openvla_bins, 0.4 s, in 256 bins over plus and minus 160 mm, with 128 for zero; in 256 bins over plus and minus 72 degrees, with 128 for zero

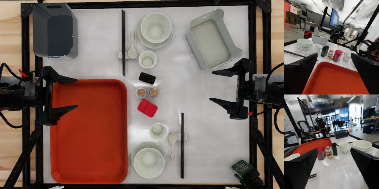R 220 -25 521, -98 -15 9, 16 -97 17, 77. L -212 -3 533, 99 -11 5, 12 95 -29, 79. Camera 697, -3 0 -100

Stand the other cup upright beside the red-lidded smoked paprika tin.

done
